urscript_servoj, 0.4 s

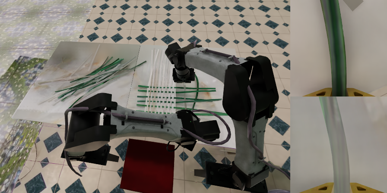R joints 33 129 101 -56 20 33, 414 -111 29, 28 -23 -93, -5 -97 22, 10. L joints -77 122 88 -47 -5 -52, 117 -107 13, 13 -13 -98, -42 -91 6, 8. Camera -17 -9 619, 46 14 -88, 15 -99 -7
servoj([0.5707, 2.2481, 1.7640, -0.9741, 0.3576, 0.5745]) # right
rq_move(229) # right
servoj([-1.3383, 2.1237, 1.5279, -0.8202, -0.0908, -0.9012]) # left
rq_move(232) # left

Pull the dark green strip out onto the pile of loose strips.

rq_move(245) # right
servoj([-1.4882, 2.0479, 1.4445, -0.7792, -0.1230, -1.0031]) # left
rq_move(250) # left
